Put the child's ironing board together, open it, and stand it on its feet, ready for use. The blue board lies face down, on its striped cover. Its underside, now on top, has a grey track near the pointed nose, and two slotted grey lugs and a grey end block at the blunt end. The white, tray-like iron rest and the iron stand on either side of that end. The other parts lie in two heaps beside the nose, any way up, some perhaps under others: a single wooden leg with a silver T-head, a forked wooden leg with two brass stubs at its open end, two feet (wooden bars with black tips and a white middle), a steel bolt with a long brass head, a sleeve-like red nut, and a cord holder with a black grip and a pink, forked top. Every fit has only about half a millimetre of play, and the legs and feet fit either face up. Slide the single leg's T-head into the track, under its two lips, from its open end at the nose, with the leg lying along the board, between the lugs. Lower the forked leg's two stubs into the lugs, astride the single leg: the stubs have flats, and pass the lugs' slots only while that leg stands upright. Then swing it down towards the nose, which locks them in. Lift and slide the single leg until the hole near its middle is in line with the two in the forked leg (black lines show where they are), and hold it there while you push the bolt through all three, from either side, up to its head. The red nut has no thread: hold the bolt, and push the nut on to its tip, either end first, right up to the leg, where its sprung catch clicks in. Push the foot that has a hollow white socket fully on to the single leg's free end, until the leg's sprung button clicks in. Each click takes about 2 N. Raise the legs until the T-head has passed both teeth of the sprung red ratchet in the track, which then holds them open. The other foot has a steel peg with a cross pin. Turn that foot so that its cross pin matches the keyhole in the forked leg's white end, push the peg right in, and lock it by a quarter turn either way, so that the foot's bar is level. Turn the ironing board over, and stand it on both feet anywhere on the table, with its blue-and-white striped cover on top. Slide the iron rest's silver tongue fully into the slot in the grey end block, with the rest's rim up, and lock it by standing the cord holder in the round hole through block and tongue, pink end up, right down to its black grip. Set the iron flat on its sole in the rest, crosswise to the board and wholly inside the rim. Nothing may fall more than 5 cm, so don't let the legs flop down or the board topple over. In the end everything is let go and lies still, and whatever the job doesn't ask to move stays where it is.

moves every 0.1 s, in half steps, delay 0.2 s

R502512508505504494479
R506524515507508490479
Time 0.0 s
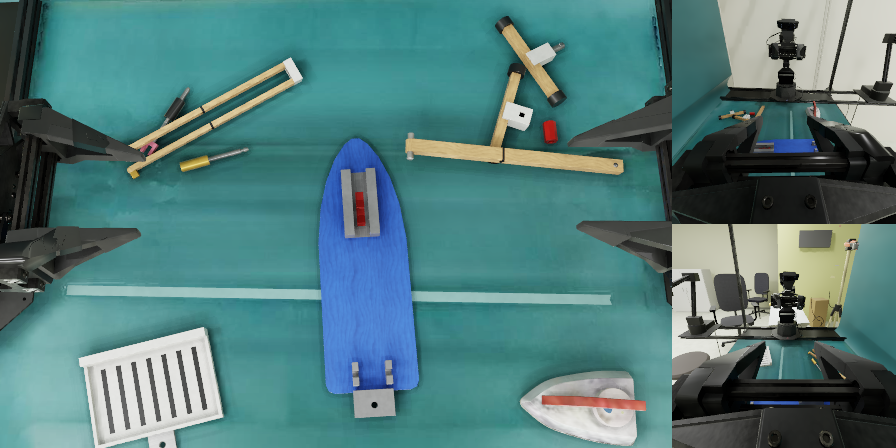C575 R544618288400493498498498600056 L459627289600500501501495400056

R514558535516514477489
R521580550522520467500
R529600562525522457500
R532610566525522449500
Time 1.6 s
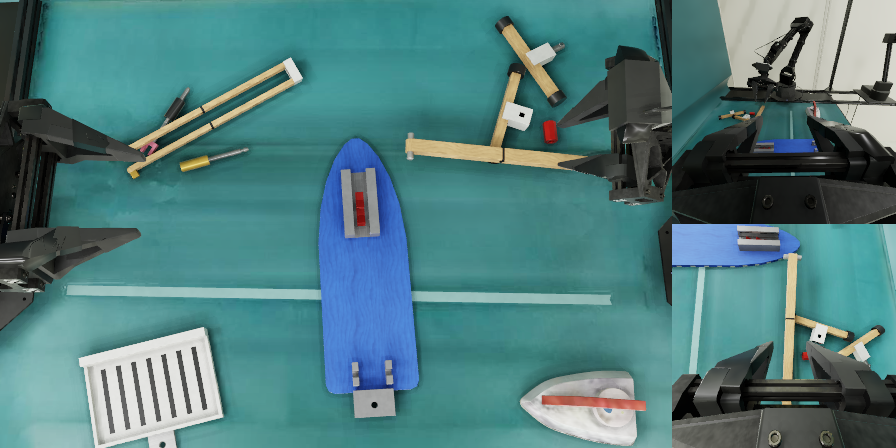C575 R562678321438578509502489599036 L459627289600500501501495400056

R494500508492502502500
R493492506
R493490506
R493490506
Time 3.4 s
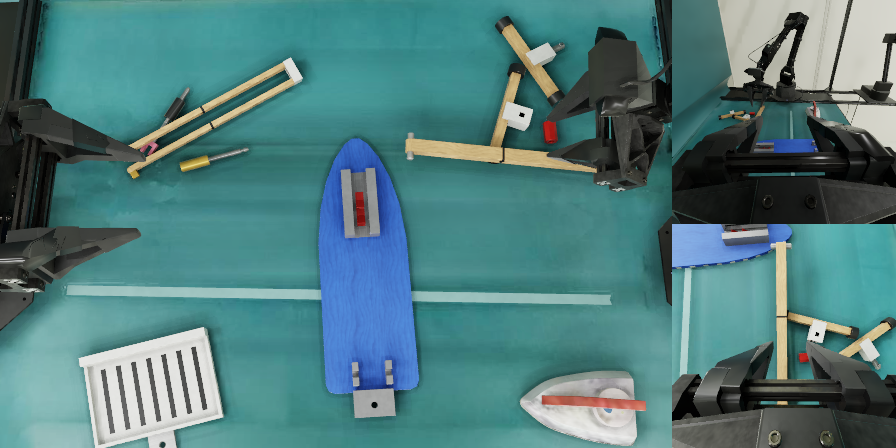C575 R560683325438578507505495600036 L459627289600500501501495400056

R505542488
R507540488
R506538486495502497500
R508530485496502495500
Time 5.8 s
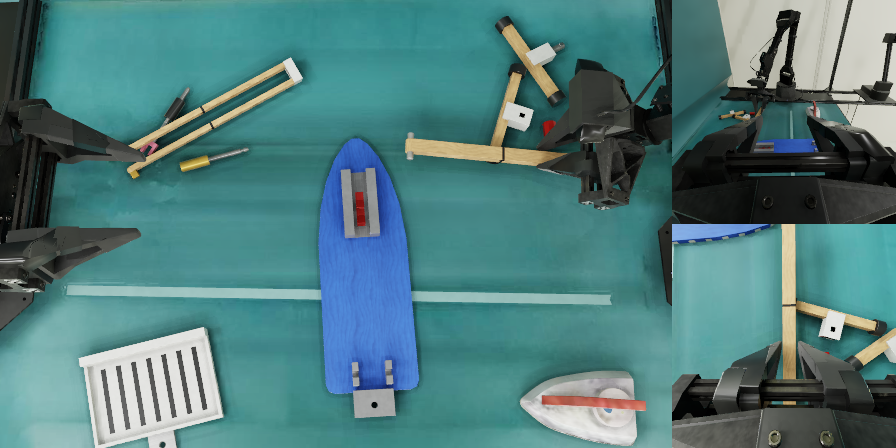C575 R560694323440580506505496600015 L459627289600500501501495400056

L505508503503498503500
R501492502 L517534514509496510460
R499480502499502502490 L528554525511494518460
R496458501 L543586540517494528460
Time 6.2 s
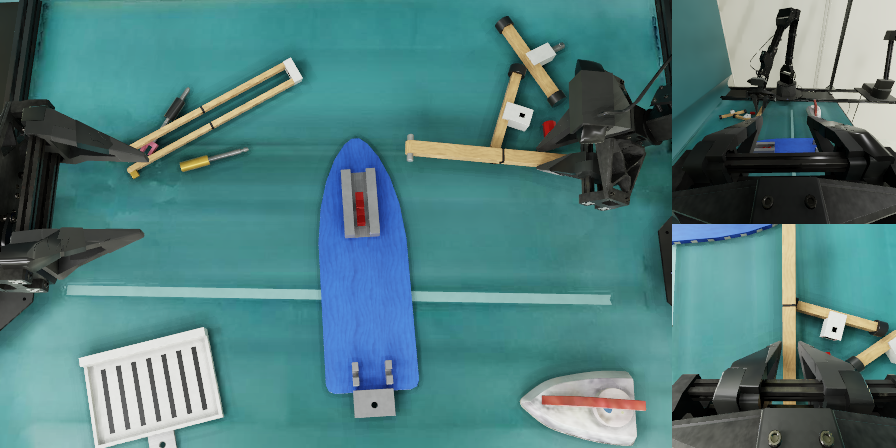C575 R560694323440580506504496600015 L460628289600502501501497400050

R495438504501498504490 L551606548519496536476
R485430504496498501490 L556612550517500537491
R478430504493500498490 L558608550512504534500
R462442497479506492490 L560602549505510532500
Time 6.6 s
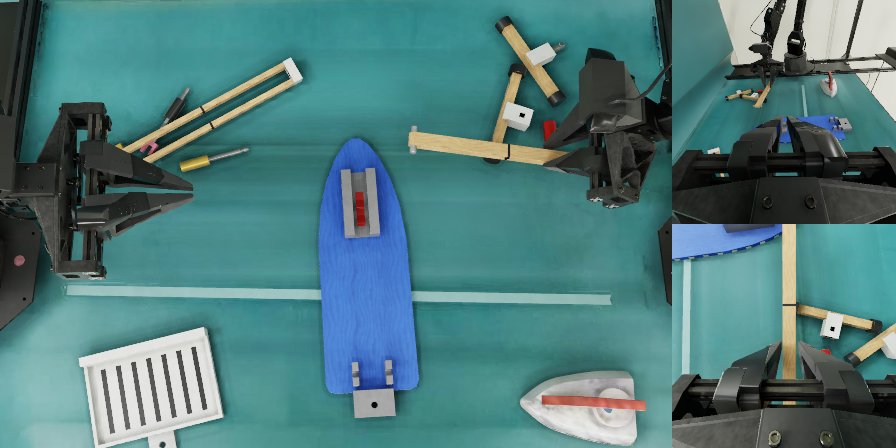C575 R561688322439580504507501600015 L467645296598521505503506400000

R444450485467510487490 L560602547500512529500
R431460478461512480490 L560604549497516526500
R427464480462516476490 L562602549494518523500
R425464478466520470490 L560596549490518517500
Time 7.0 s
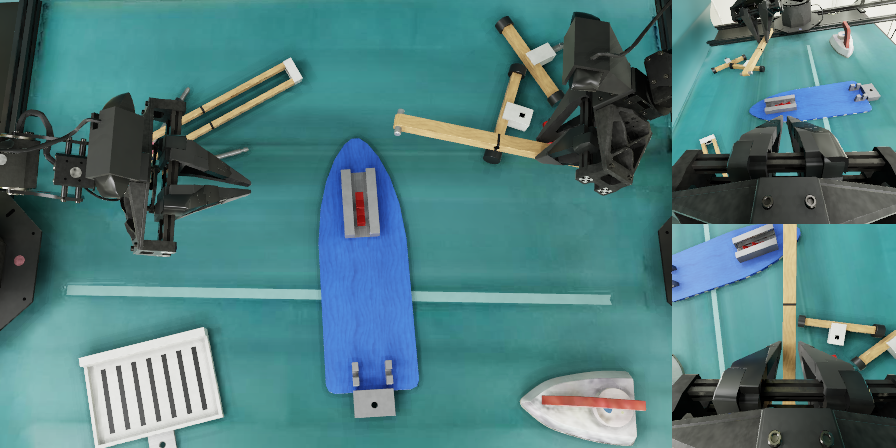C575 R555679319444583493517519597015 L477667304591542500496509401000

R424462481472522467490 L559594545487520514500
R423466479479526464490 L552568535490516507500
R423466479487530464490 L549546525495512504500
R422474481499536469490 L544518516
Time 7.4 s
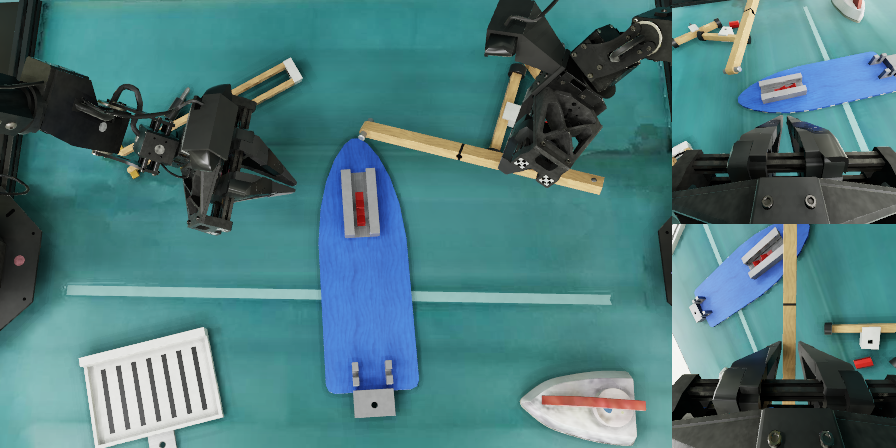C575 R543675314460589479539537584015 L487687311583554486483501401000

R422482481507540475490 L542504507
R422490481513544482490 L533490505
R419494480516548485490 L525486501
R417498479519550486490 L517482501
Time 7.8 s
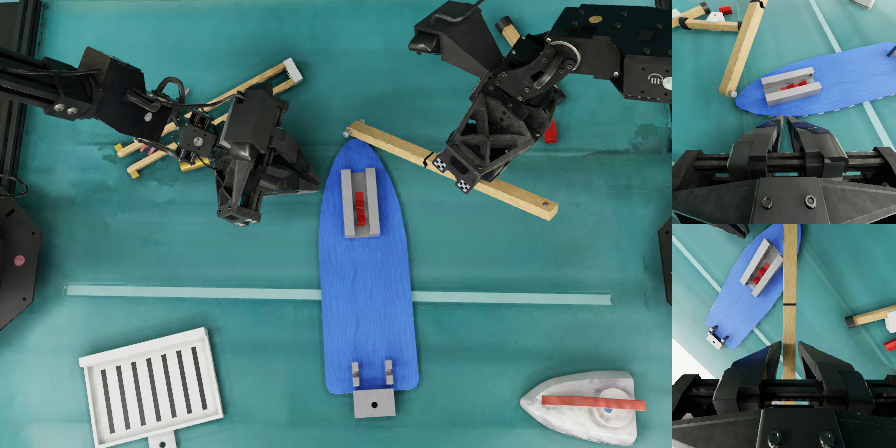C575 R532673309476595483568529567015 L493694314581556482480498402000

R414500477521552486490 L513482500
R412500476521554486490 L510480499
R409498474521558486490 L508478500
R419496474519550488490 L507478502
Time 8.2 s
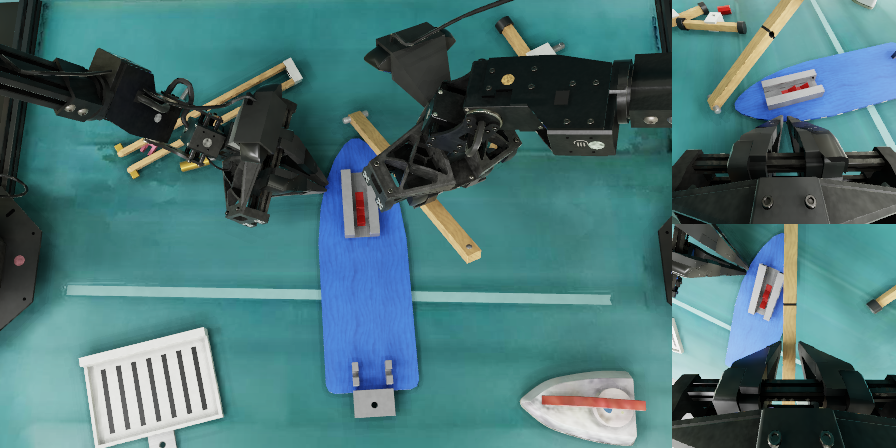C575 R520676305486599498591514539015 L495695314581556482479498402000

R431494472518540491490 L507478502
R453492468512522499490 L507480502
R470488467507508504490 L504482501
R479484471504500507490 L504486501
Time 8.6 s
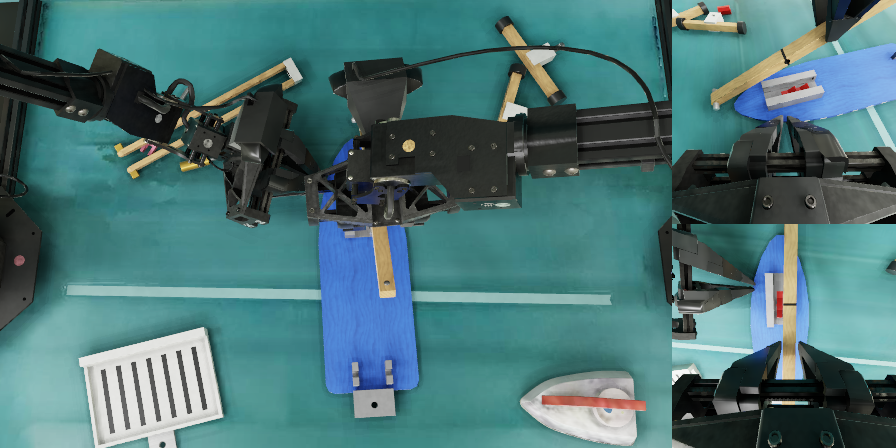C575 R510679299500600509600500508015 L495695314581556482480498402000

R483486472504498507490 L502492501
R483482478502498508490 L502494499
R484480482502498508490
R486482489502498508490
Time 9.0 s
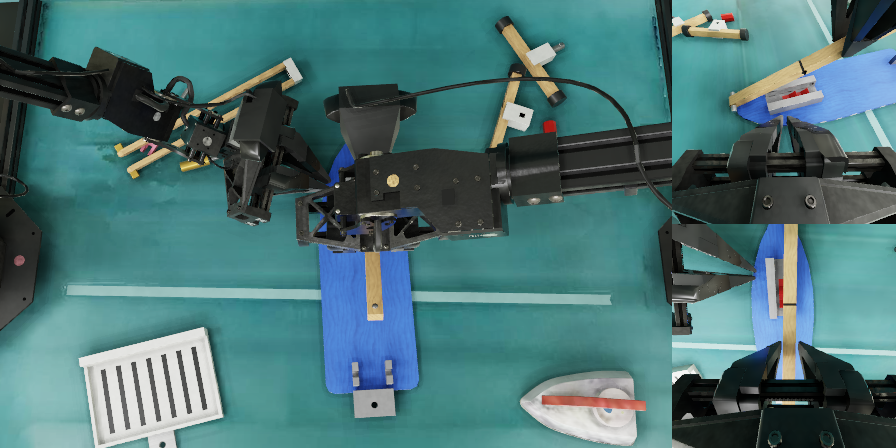C575 R509681294501599511600498505015 L496693314582554482480499402000

R483480492502498508490
R486480496502496508490
R486480496502496508490
R486480496502496508490
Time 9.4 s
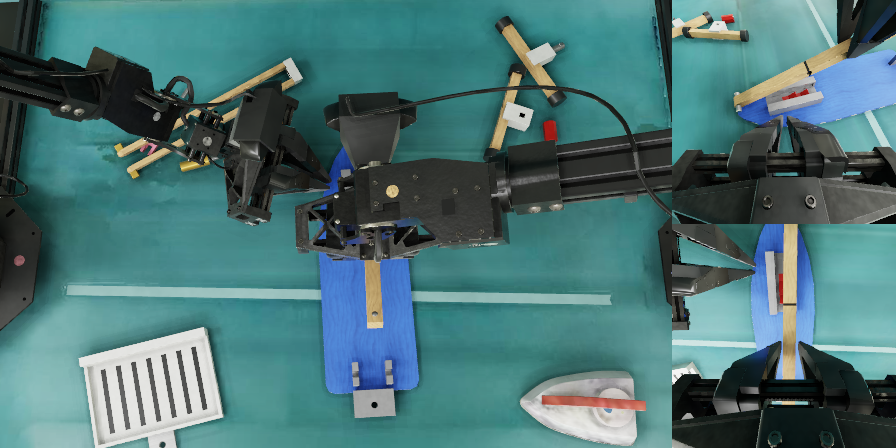C575 R509681293501599511600498505015 L496693314582554483480499402000

R485478498502496508490
R487480498500498506490
R489482499500498506490
R494486500
R498492499
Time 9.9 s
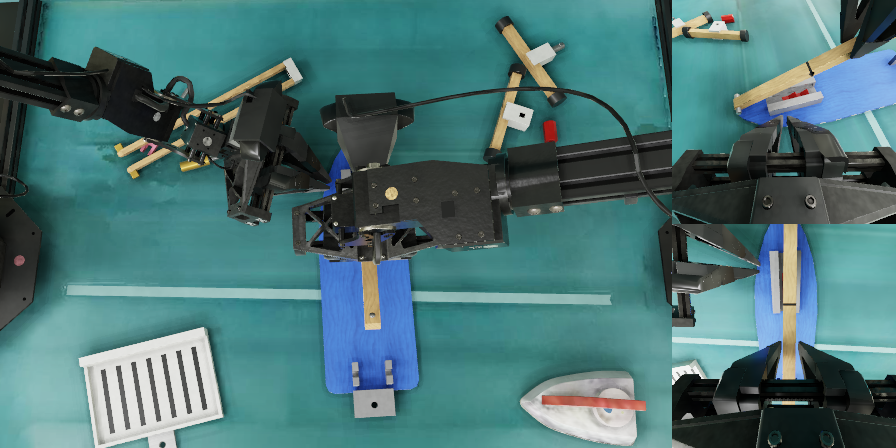C575 R507680292500599511600500506015 L496693314582554483480499402000

R498494501
hold
hold
hold
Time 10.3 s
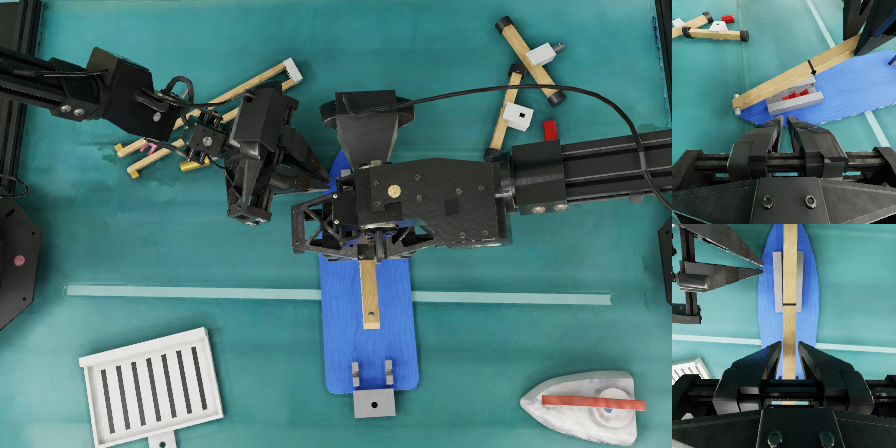C575 R507679292498599511600501506015 L496693314582554483480499402000

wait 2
L501504502
L503506503
R501502496 L505510503499500498500
R501502496502498499490 L507518502499500496500
R501502496 L505522503
R500502494501498498490 L501524502
R501504496 L498520501
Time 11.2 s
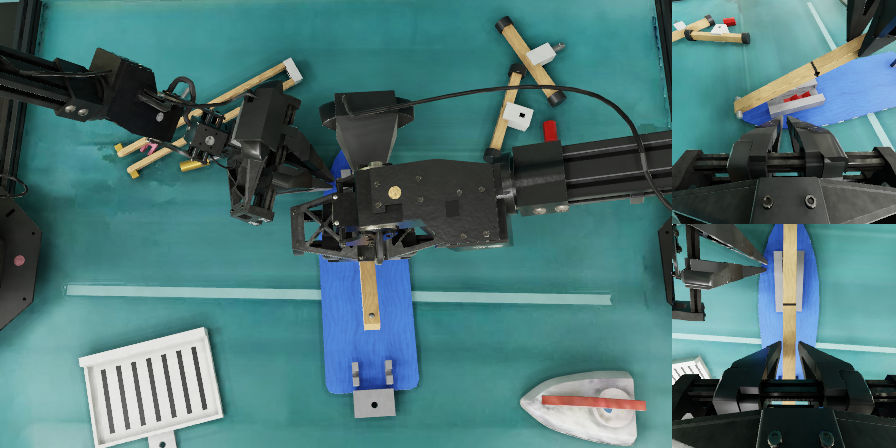C575 R507679292498599512600501507015 L497693314583553483480499402000

R501506496 L496518499
R501508496 L496518499
R503508495 L496518499
R503510495 L496516499
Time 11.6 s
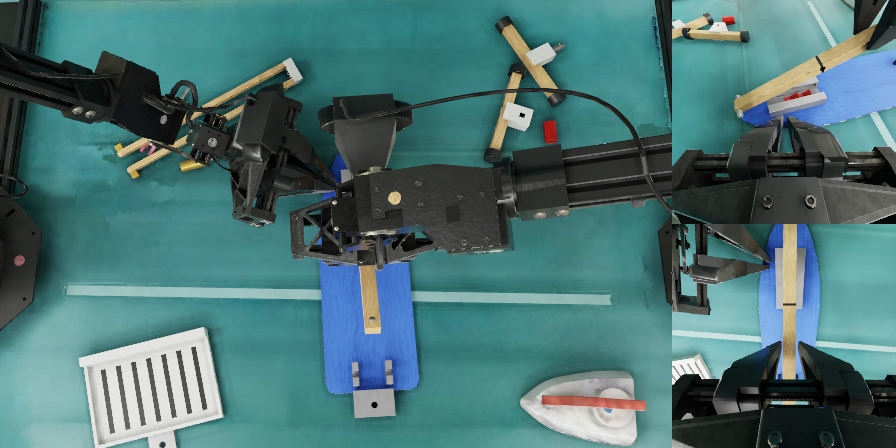C575 R507678291498599512600501508015 L497695314584552482480499402000

R503512495 L496514501
R503510497 L496512499
R504510499 L496512499
R504512501 L496512499
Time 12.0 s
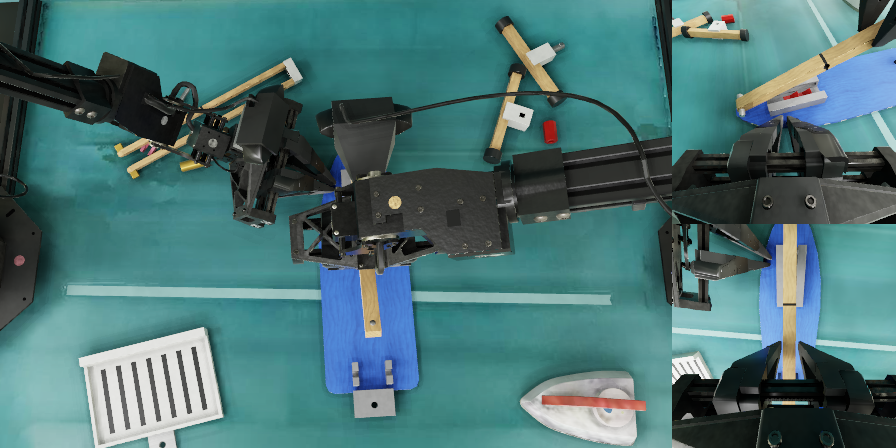C575 R507678290498599512600501509015 L497695314584552482480499402000

R502510501 L496510499
R502512501 L496506501
R504510499 L498504501
R504510499 L498504501
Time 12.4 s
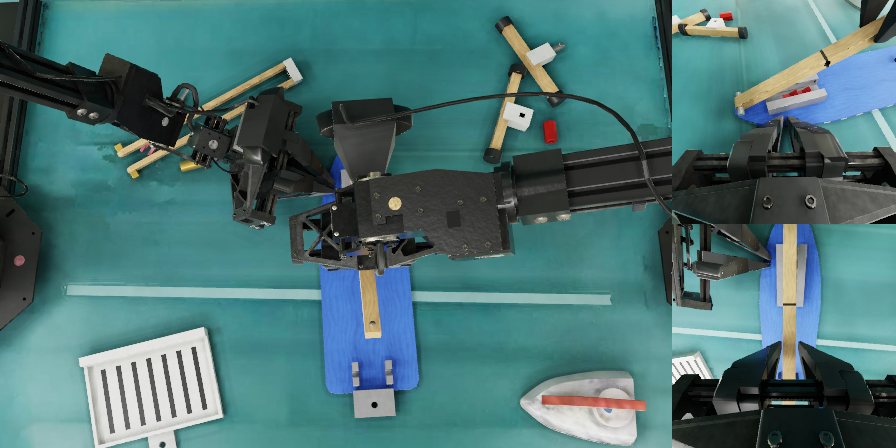C575 R507678290497599512600502508015 L497696314583552482480499402000

R504508499 L498504501
R502506501 L498504501
R502504499 L496504501
L496504501
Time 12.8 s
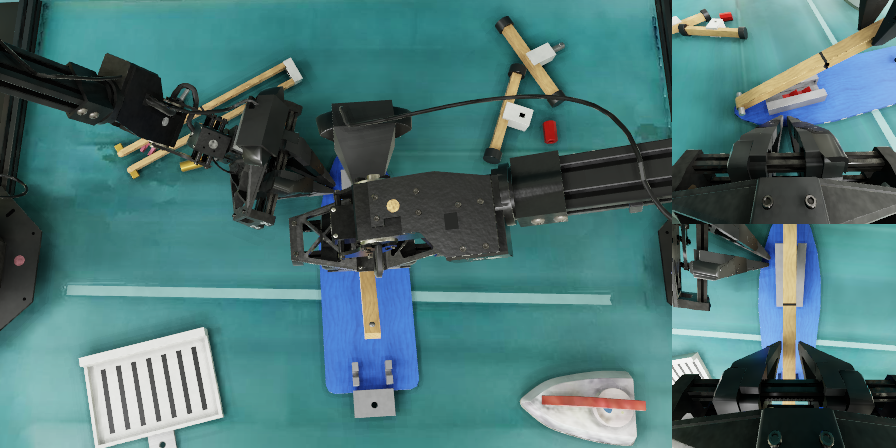C575 R507679290498599512600501508015 L497696314584552482479499402000

L498504501
hold
hold
hold
L498504501
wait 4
R499502498
R499502498
R500504494 L498504501
R500504494
R502504493
R502504493
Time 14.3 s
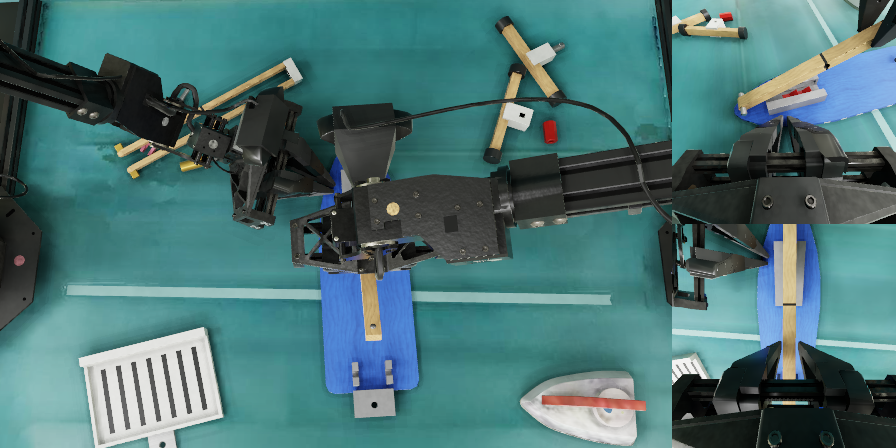C575 R507680289498599512600501508015 L497696314584552482479499402000

R502504493
R500504492
R500504492
R502504491
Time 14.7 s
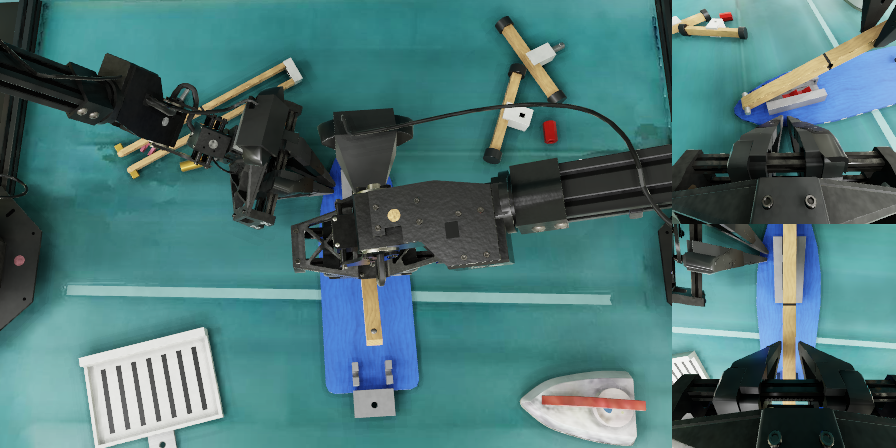C575 R507680288498599512600501508015 L497696314584552482479499402000

R500504487
R500504485
R501504483
R501504483
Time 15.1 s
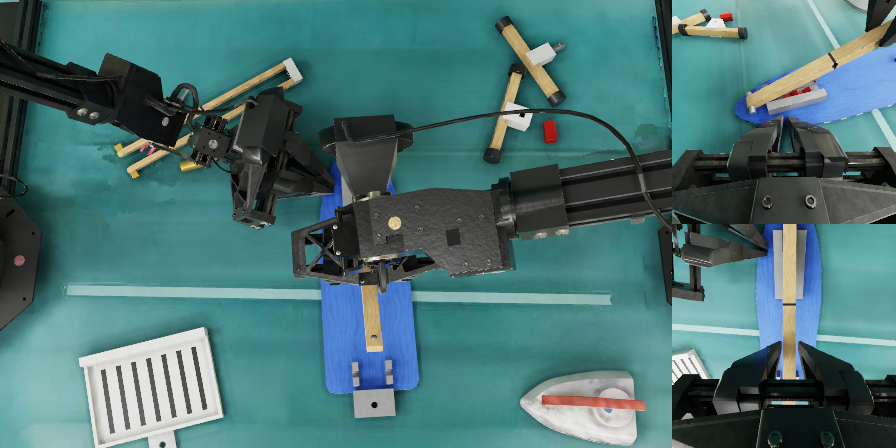C575 R507680287498599512600501508015 L497696314584552482479499402000

R500506487
R500504487
R501504489
R500504492
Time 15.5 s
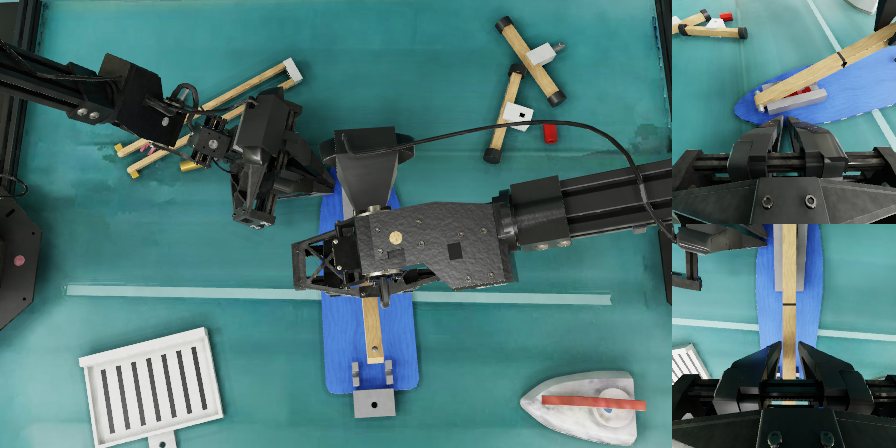C575 R507680284498599512600501508015 L497696314584552482479499402000

R498502494
R501500496
R498500494
R500500492
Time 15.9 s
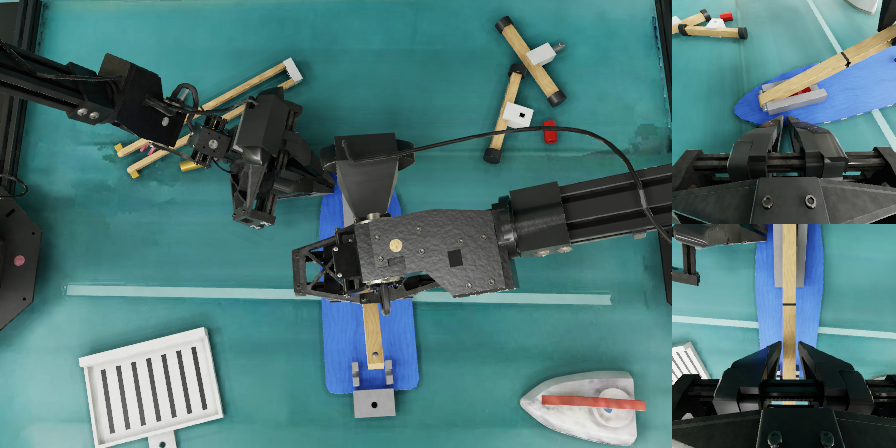C575 R507681283498599512600501508015 L497696314584552482479499402000

R501502489
R500504487
R500510485504498499490
R500512485508500500490
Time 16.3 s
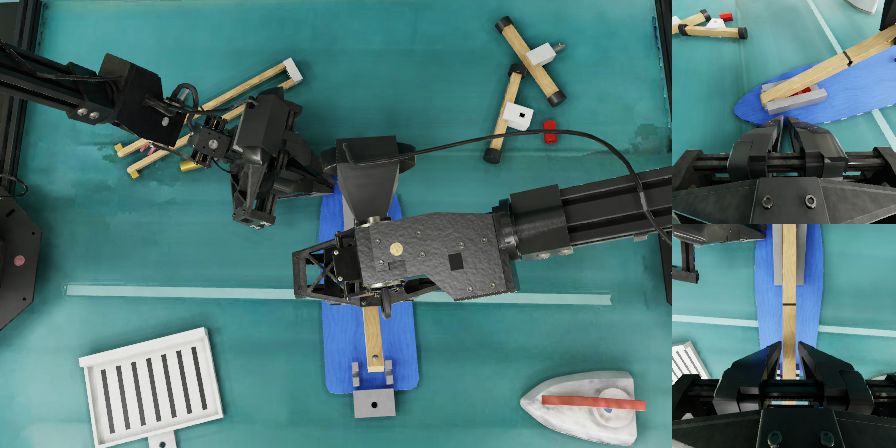C575 R508681282498599512600501507015 L497696314584552482479499402000

R502516485513498500490
R502518485513498500490
R500520487515498500490
R499522490516500499490
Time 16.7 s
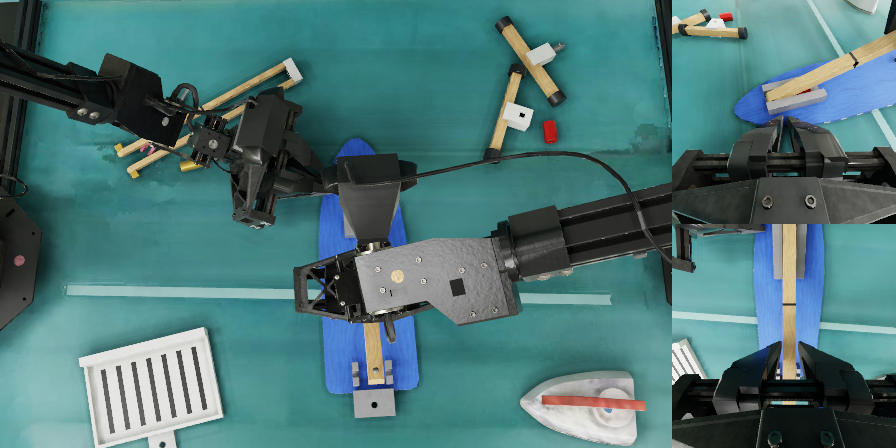C575 R508683279498599517600501507015 L497696314584552482479499402000

R500528487519498501490
R501530489523498500490
R501536489525498501490
R501540489527498500490
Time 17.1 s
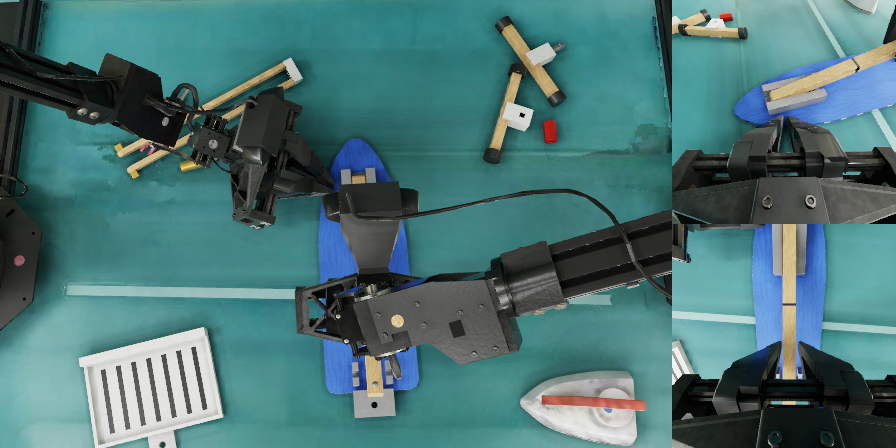C575 R508687277497596527600501507015 L497696314584552482479499402000

R502536491525498499490
R501530489521498500490
R500518492515498500490
R497508497508500500490
